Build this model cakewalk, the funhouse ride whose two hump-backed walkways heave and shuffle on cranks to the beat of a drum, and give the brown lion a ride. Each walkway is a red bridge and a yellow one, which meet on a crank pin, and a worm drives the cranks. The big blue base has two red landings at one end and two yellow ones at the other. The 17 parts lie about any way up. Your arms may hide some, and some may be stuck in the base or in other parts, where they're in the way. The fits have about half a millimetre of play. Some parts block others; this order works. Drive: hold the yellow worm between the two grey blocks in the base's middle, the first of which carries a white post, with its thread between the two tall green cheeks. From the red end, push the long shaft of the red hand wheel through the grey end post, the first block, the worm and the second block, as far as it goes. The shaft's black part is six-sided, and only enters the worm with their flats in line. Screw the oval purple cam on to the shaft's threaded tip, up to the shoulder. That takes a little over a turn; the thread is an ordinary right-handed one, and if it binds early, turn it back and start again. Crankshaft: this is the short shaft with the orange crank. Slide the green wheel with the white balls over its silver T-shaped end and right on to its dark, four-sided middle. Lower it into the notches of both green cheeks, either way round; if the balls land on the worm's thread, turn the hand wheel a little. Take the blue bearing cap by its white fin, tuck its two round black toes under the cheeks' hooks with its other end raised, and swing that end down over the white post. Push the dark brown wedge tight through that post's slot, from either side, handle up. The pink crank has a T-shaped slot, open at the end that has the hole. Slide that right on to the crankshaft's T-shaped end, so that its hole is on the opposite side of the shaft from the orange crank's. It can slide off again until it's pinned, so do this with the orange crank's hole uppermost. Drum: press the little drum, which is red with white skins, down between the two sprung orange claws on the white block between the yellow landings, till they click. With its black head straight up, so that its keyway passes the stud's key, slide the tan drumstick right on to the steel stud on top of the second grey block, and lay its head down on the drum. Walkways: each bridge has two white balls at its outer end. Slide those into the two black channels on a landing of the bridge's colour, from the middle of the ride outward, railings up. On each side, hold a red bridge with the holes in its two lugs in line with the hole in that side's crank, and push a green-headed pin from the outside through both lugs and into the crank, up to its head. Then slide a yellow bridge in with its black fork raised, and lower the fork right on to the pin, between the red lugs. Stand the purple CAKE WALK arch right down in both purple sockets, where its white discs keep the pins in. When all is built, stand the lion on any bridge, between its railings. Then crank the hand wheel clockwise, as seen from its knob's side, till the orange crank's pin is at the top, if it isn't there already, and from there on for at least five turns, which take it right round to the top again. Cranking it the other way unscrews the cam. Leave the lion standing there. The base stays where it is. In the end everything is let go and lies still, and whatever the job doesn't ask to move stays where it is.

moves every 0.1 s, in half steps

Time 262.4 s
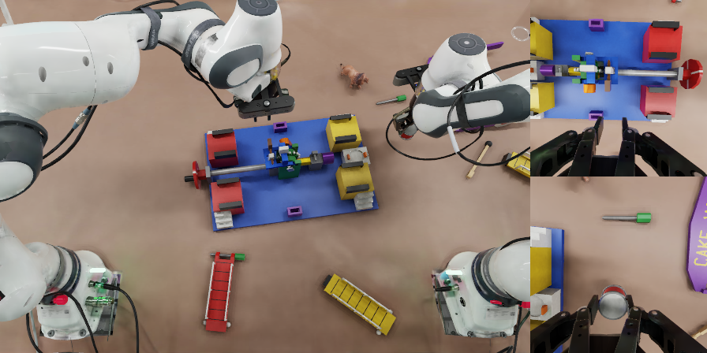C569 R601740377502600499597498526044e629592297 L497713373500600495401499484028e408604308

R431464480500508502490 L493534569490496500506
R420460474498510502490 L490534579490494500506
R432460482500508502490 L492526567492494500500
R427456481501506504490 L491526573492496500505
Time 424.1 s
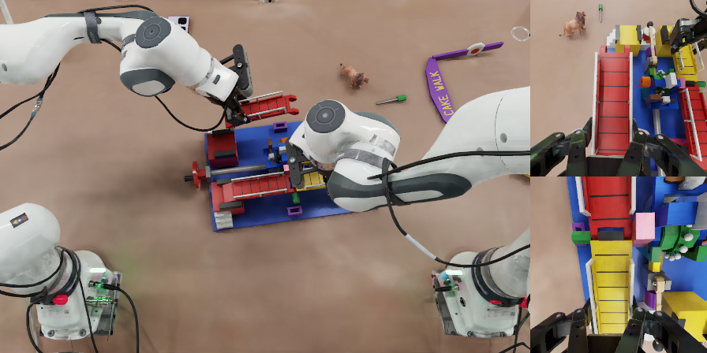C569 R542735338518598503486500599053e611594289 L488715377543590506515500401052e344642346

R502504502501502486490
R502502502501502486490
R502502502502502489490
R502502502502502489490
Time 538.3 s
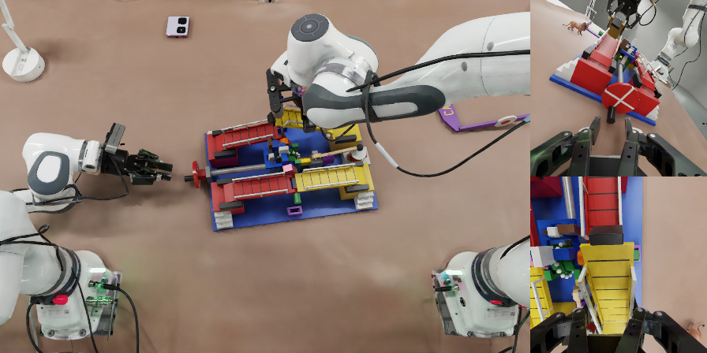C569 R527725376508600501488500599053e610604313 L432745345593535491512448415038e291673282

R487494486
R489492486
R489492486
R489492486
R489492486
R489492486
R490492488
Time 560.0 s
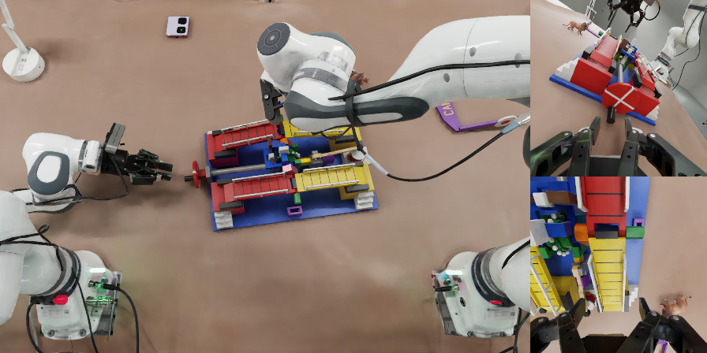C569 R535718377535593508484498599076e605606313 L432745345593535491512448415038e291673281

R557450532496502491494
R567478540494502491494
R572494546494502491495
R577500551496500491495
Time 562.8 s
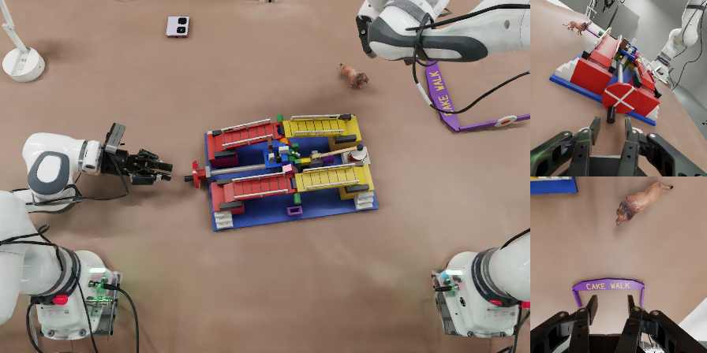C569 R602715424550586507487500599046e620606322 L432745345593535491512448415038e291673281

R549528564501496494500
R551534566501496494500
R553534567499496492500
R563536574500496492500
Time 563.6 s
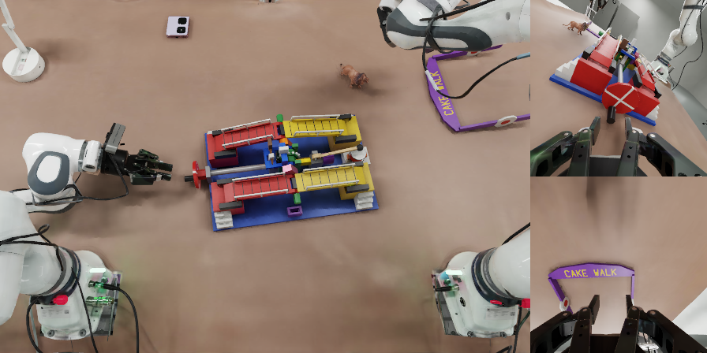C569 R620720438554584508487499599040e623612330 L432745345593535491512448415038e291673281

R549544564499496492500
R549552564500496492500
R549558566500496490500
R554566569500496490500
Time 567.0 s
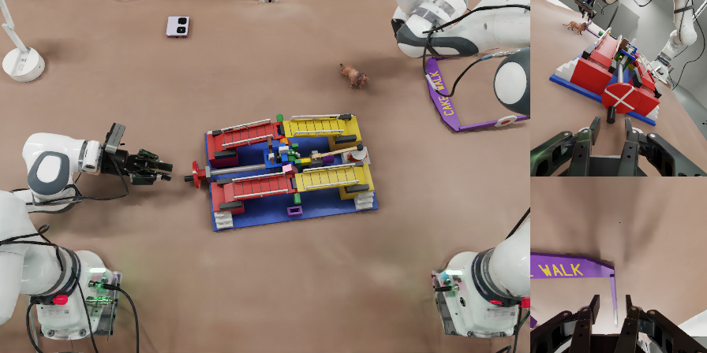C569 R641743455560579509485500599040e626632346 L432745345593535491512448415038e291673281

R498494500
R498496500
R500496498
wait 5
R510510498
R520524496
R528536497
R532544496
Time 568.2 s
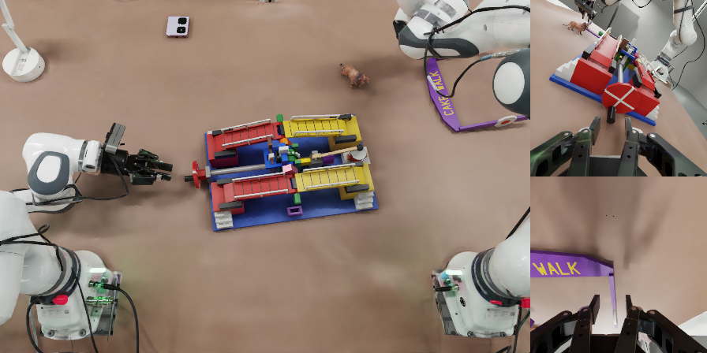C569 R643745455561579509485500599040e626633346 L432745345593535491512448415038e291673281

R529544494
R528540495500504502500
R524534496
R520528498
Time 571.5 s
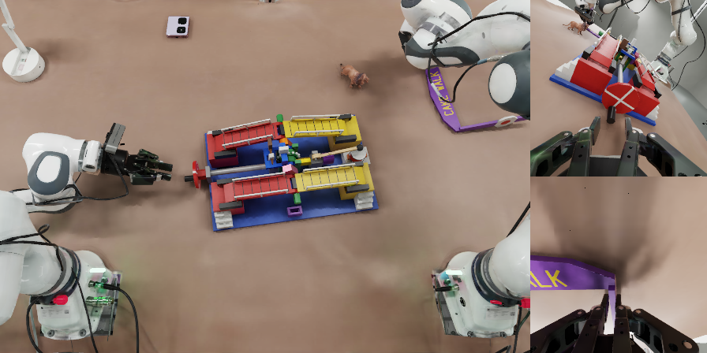C569 R651756455561579508485501599010e628638349 L432745345593535491512448415038e291673281

R501506504502502502488
R502506502502502502492
R502506502502502502492
R500506502502502502492
R502506502
R502506502
R502506502
R500506502
R502506502
R500506502
R500506502
R500506502
R500506502
R500506502
R500506502
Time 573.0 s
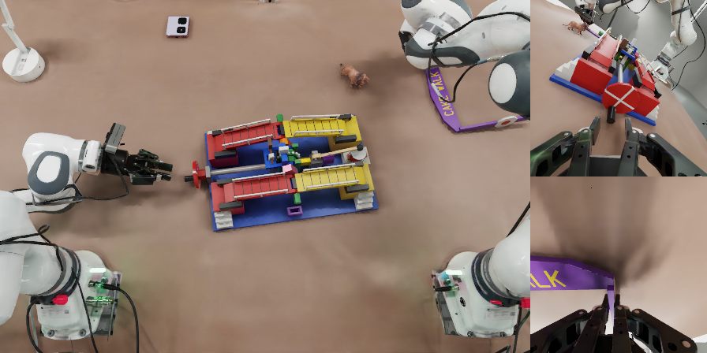C569 R651756455561579508486500599009e628638349 L432745345593535491512448415038e291673281

R500506502
R500506502
R498506500
R498506500
R498506500
R498506500
R498490500
R498474500
R496444501
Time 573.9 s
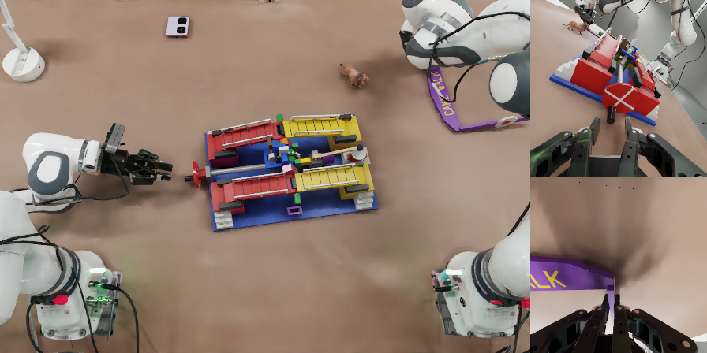C569 R652756455561579509486500599009e629638349 L432745345593535491512448415038e291673281

R496414499
R486376492497498507492
R480346481494498511492
R471324465489498518492
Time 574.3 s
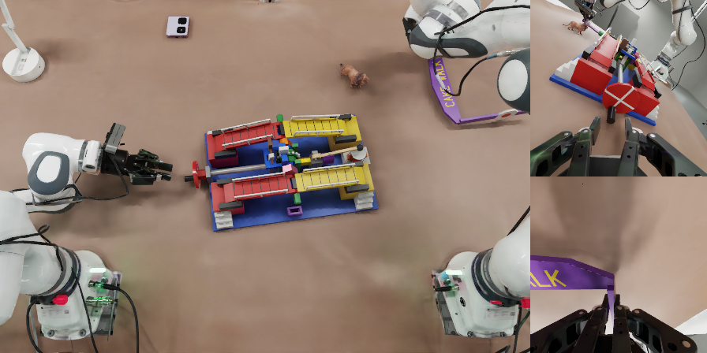C569 R650744460558581512487495599009e630634347 L432745345593535491512448415038e291673281

R477358451486498515492
R472360436485498517492
R464362425484498521492
R455352421483496528492
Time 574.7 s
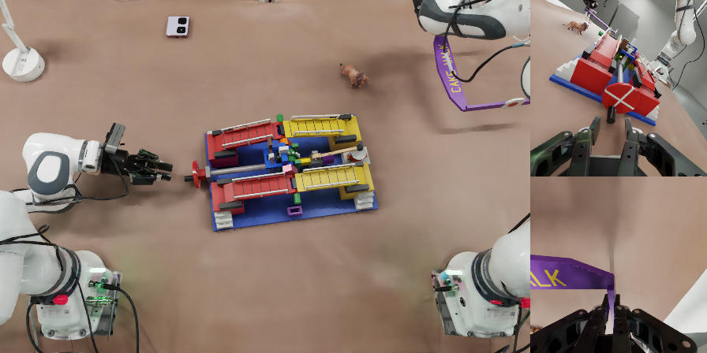C569 R646726459549586511488494599009e633624341 L432745345593535491512448415038e291673281

R464378427483496519492
R455376421484494521492
R439378414482494526492
R421372407482494532492
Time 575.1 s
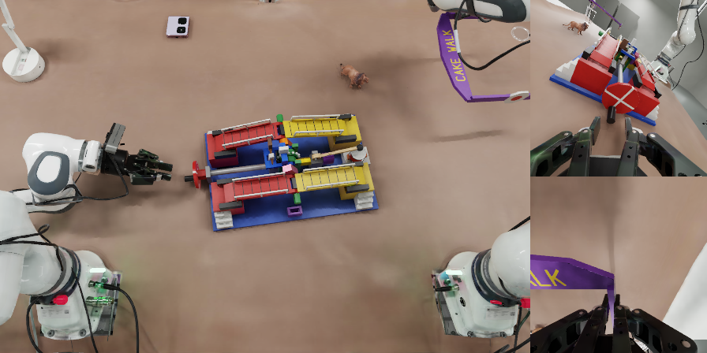C569 R639710456538592509489495599009e634616335 L432745345593535492512448415038e291673281

R439396416484494523492
R435390413484494523492
R421396407485492527492
R403390398484492534492
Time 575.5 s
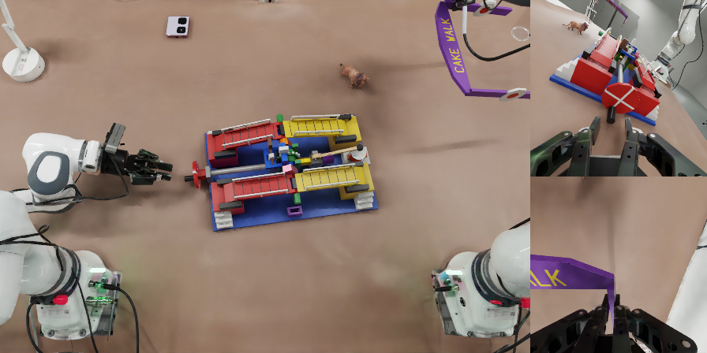C569 R629697450526596507490496599009e635610329 L432745345593535492512448415038e291673281

R426412410486492525492
R419412403486492525492
R405416398485492529492
R399424395486490531492
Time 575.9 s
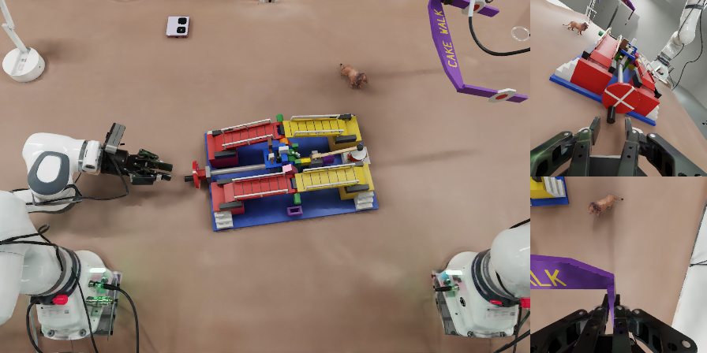C569 R617686444512599505490496599009e634605323 L432745345593535492512448415038e291673281

R401428397487490529492
R407432397489490527492
R434450411490490520492
R436456410490490520492
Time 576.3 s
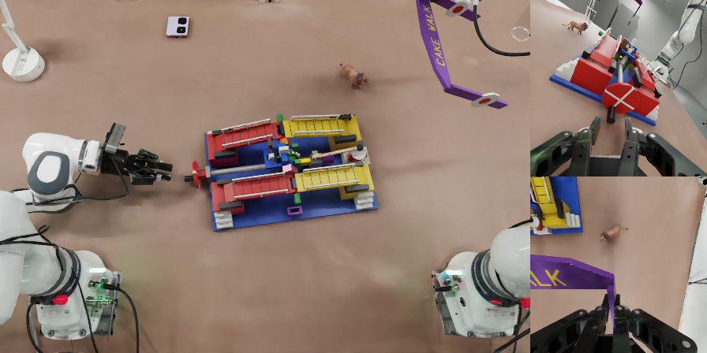C569 R605679438500600503490497599009e633602319 L432745345593535492512448415038e291673281

R430458407488490523492
R416456402488490525492
R434460411489490518492
R432458407492490520492
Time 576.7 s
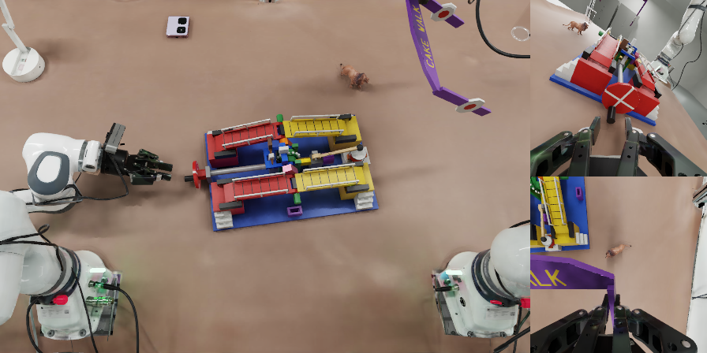C569 R595676433490600501490498599009e633600316 L432745345593535492512448415038e291673281

R425458404490490522492
R414458400491492526492
R434464411494492520492
R432466411494490520492
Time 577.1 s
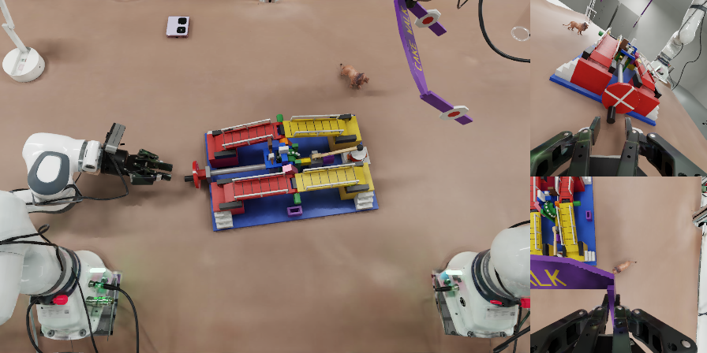C569 R585673427480598499490499599009e632598312 L432745345593535492512448415038e291673281

R426468410494492522492
R414468408495492525492
R432472419496492521492
R430474418498492521492
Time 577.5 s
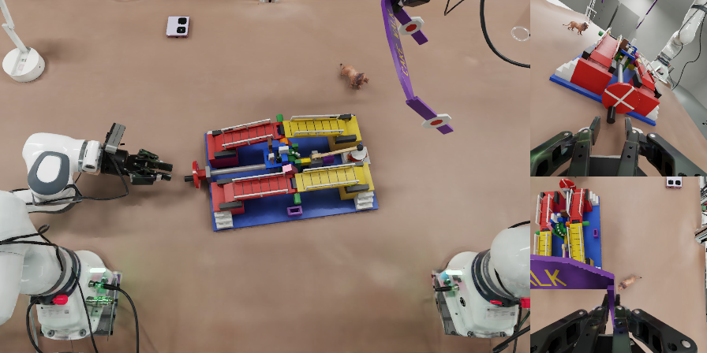C569 R574671421471596496490501599009e631597309 L432745345593535492512448415038e291673281

R425474414497492525492
R412474411497492527492
R432476419498492521492
R432478417498492523492
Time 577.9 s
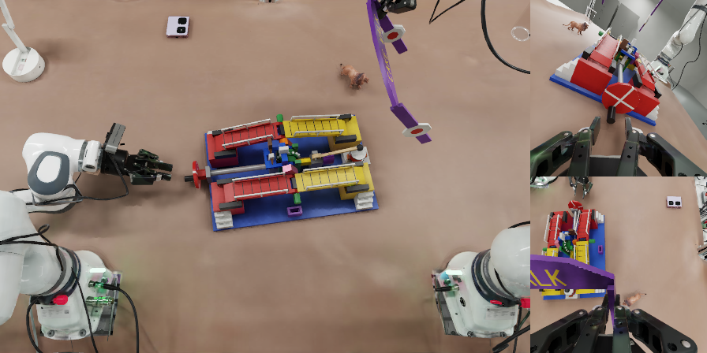C569 R564670416461592495489501599009e630595306 L432745345593535492512448415038e291673281

R423478415499492525492
R414478410497494529492
R432480419500494522492
R432480417499494525492
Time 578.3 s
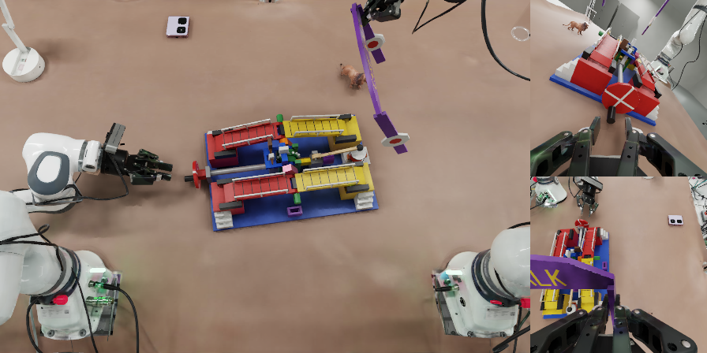C569 R553669410451587493489502599009e629594303 L432745345593535492512448415038e291673281

R425480416499494527492
R414480412498494531492
R435482423501494524492
R432484421499496527492
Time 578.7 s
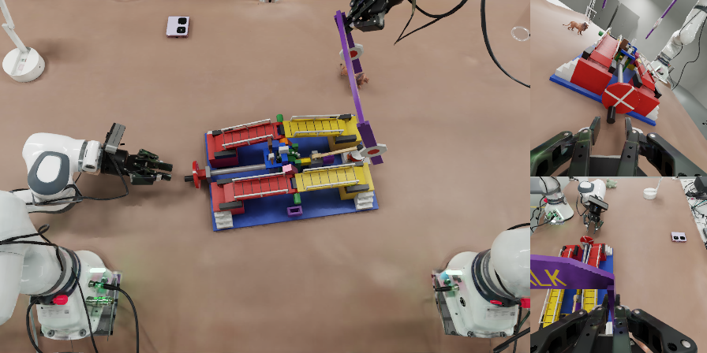C569 R542670404441580491488502599009e628594301 L432745345593535492512448415038e291673281

R428482420500496531492
R421482417498496535492
R419482414498496541492
R417482414499498547492
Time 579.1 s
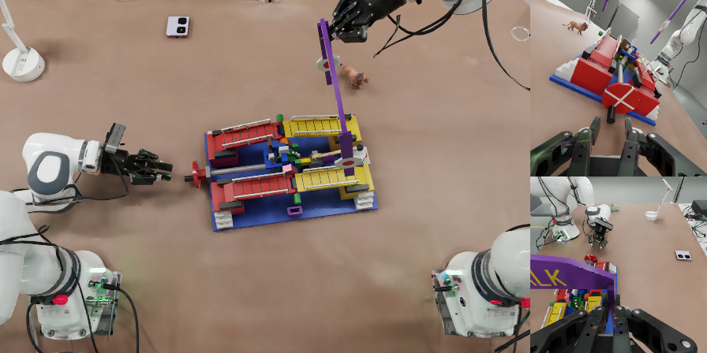C569 R530670398427568488487503599009e627593299 L432745345593535492512448415038e291673281

R414486421498498545492
R417488428499498539492
R436486439501498528492
R438486451501498518492
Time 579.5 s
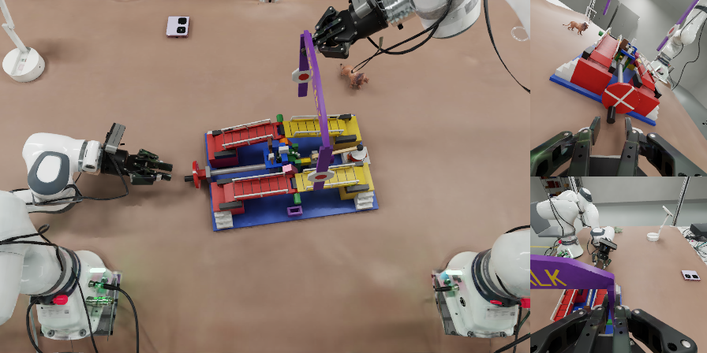C569 R520671391417555487487503599009e626593299 L432745345593535492512448415038e291673281

R442486462502498512492
R443488466502498510492
R450486471502498510492
R457490476502498510492
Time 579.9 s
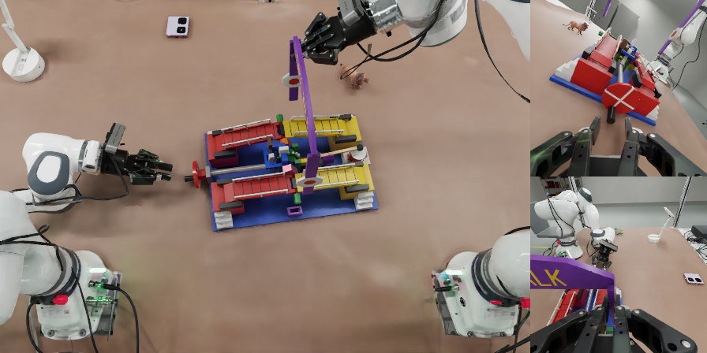C569 R514673389417555488487502599009e625594299 L432745345593535492512448415038e291673281

R461490479500498510492
R464490480500498510492
R466488480500498510492
R468490482502498512492
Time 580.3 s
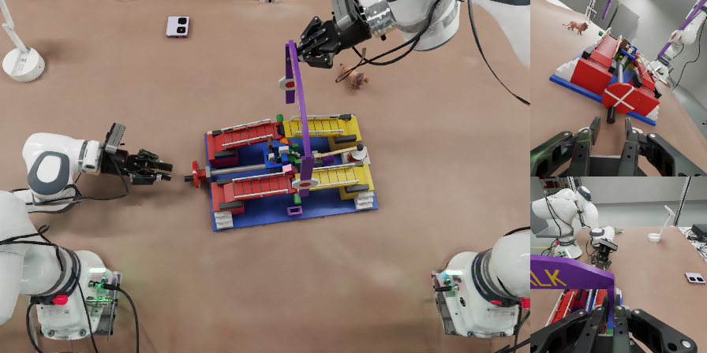C569 R512675388417555488488502599009e624594300 L432745345593535492512448415038e291673281

R470490481502498512492
R472486483502496512492
R476488480502496510492
R478486480502496510492
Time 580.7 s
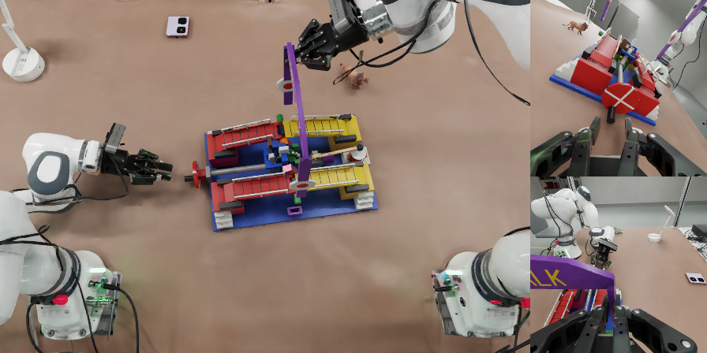C569 R512677389417554488487502599009e624595302 L432745345593535492512448415038e291673281

R478482482502498510492
R478480482502498510492
R478478480502498510492
R478476480502496510492
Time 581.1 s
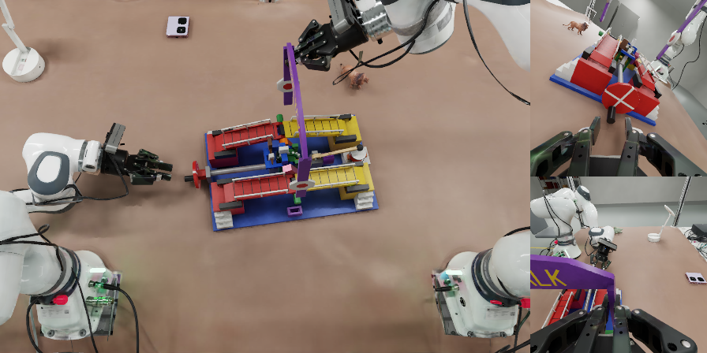C569 R512677389417554488488502599009e624595302 L432745345593535492512448415038e291673281

R478476480502496510492
R478476480502496510492
R478476480502496510492
R478476480502496510492
R482480481501498508492
R491484485
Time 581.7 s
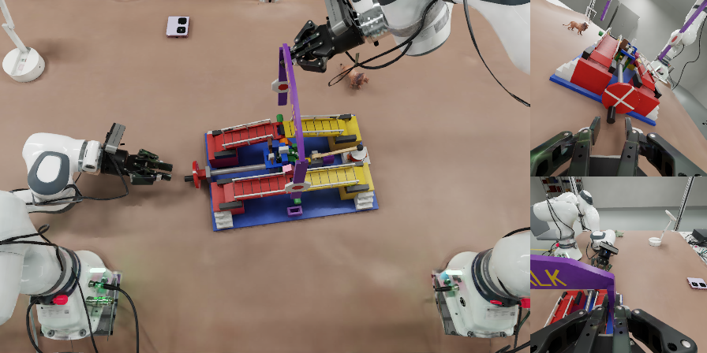C569 R509676387415552488486501599009e624595302 L432745345593535492512448415038e291673281

R499488492
R503490495
R505490495
R505490495
R505490495
R505490495
R505490495
R505490495
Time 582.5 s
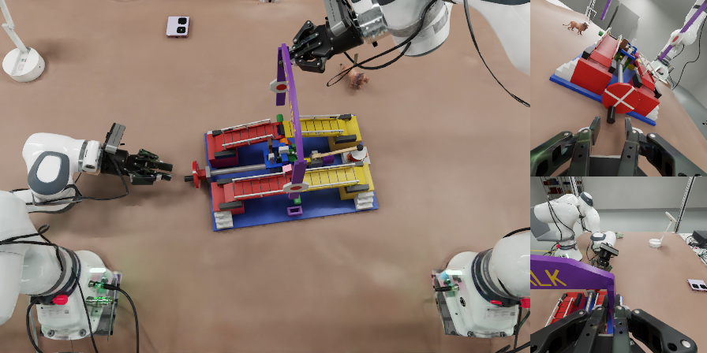C569 R508675387415551488486501599009e623595302 L432745345593535492512448415038e291673281

R505492495
R507492495
R507494495
R507496495
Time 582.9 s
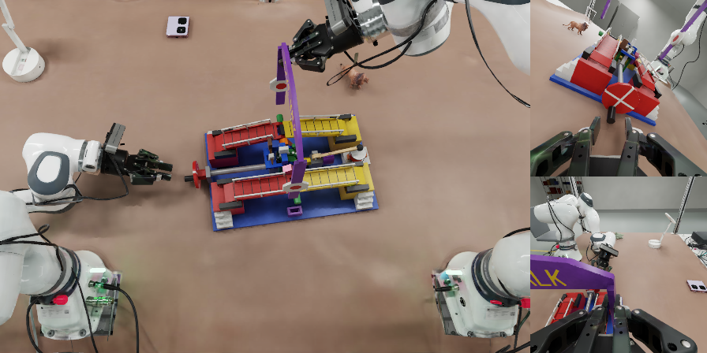C569 R508674387415551488487500599009e623595301 L432745345593535492512448415038e291673281

R507498495
R507500495
R507500495
R505500495
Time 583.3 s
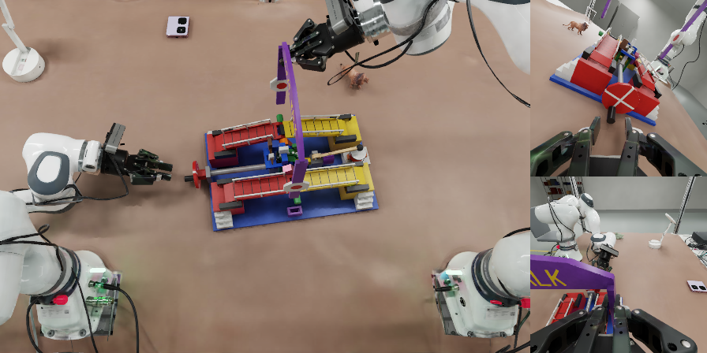C569 R508674387414550488486500599009e624594301 L432745345593535492512448415038e291673281

R505502495
R503504495
R503504495
R503504495
R503504495
R503510493498498498492
R503514493
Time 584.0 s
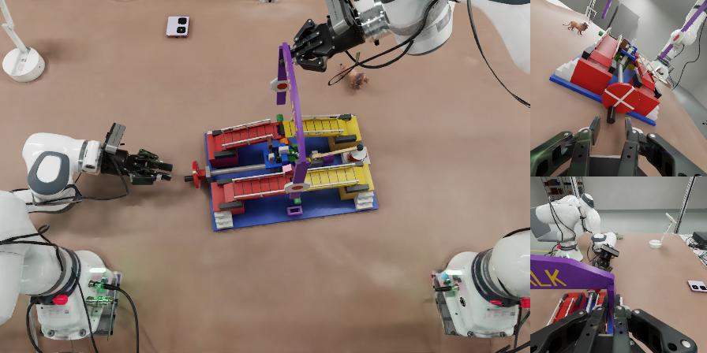C569 R509674386415550488486501599009e624594301 L432745345593535492512448415038e291673281

R503520495500496498492
R502524498
R500526500500494500492
R498528500
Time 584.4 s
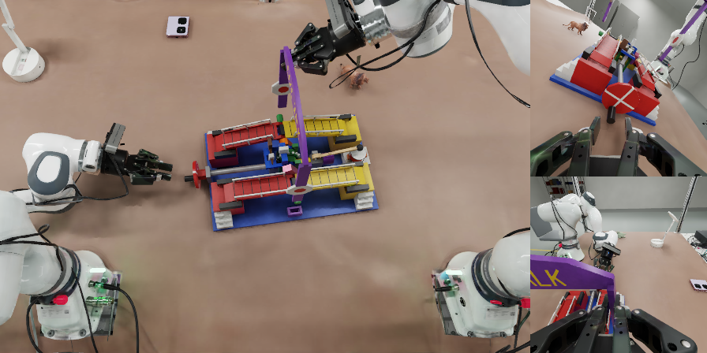C569 R509676385415551486485501599009e624594301 L432745345593535492512448415038e291673281

R497526505
R495528507
R493528507
R492528510
